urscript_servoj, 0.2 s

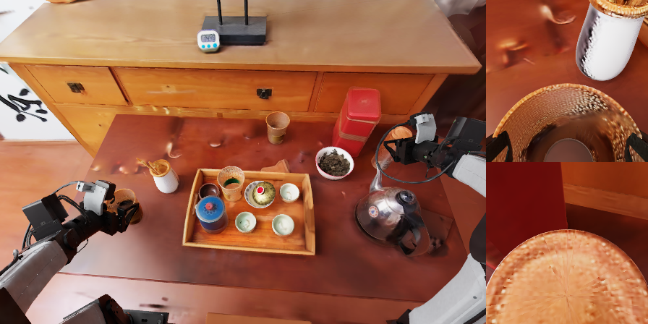R joints -21 115 77 -5 -33 -24, 515 -412 89, 76 29 -58, 32 -95 -4, 56. L joints 34 70 23 -2 42 34, 289 371 65, 78 -28 -56, -31 -95 4, 76. Camera 13 -1 698, 56 6 -83, 6 -100 -3
servoj([-0.3709, 2.0064, 1.3375, -0.0910, -0.5750, -0.4230]) # right
rq_move(109) # right
servoj([0.5981, 1.2178, 0.4051, -0.0330, 0.7295, 0.5991]) # left
rq_move(58) # left

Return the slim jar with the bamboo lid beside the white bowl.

servoj([-0.3677, 1.9006, 1.3905, -0.2374, -0.5595, -0.4161]) # right
rq_move(119) # right
servoj([0.5069, 1.0351, 0.5035, -0.2530, 0.6681, 0.5381]) # left
rq_move(69) # left
